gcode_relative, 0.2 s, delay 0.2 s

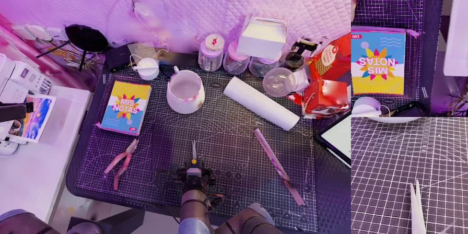R 338 -1 37, 64 8 -77, 14 -99 1, 58. L 371 420 426, 50 2 -87, -1 100 2, 88. Camera 262 -8 820, 31 13 -94, 17 -98 -8

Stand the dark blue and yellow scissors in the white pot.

T1 G91 G1 X-0.5 Y-0.1 Z-2.4 A0.0 B0.0 C0.0 S58.1
